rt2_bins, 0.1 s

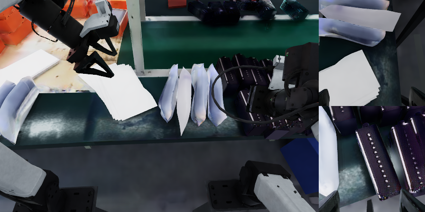R 204 -314 165, 55 -20 -81, -30 -95 3, 62. L 289 94 254, -1 -63 -78, -100 0 1, 79. Camera -74 -10 571, 57 -4 -82, -5 -100 1

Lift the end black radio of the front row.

0 125 118 120 129 127 124 71 128 128 128 128 128 128 47
